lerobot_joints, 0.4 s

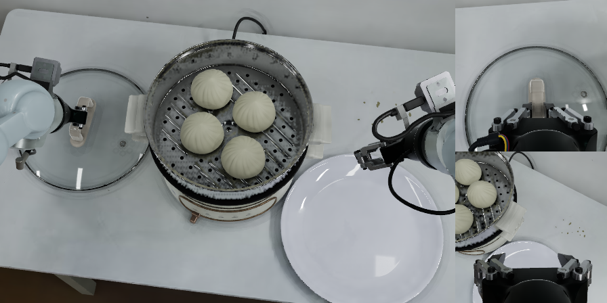R joints 67 33 -117 108 112 -36 10, 511 -240 265, 36 21 -91, 50 -86 0, 89. L joints 1 -39 55 -78 -104 38 -30, 599 317 62, 40 -2 -92, -7 -100 -1, 20. Camera 112 -37 1138, 38 4 -92, 11 -99 0
{"right_j1.pos": 67.4, "right_j2.pos": 33.4, "right_j3.pos": -117.2, "right_j4.pos": 108.0, "right_j5.pos": 112.4, "right_j6.pos": -36.4, "right_j7.pos": 9.6, "right_grip.pos": 100, "left_j1.pos": 0.7, "left_j2.pos": -39.0, "left_j3.pos": 55.4, "left_j4.pos": -77.6, "left_j5.pos": -103.6, "left_j6.pos": 38.1, "left_j7.pos": -30.0, "left_grip.pos": 23}

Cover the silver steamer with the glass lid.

{"right_j1.pos": 67.4, "right_j2.pos": 33.4, "right_j3.pos": -117.2, "right_j4.pos": 108.0, "right_j5.pos": 112.4, "right_j6.pos": -36.4, "right_j7.pos": 9.6, "right_grip.pos": 100, "left_j1.pos": -26.8, "left_j2.pos": -31.6, "left_j3.pos": 80.1, "left_j4.pos": -79.1, "left_j5.pos": -106.1, "left_j6.pos": 41.6, "left_j7.pos": -14.1, "left_grip.pos": 0}
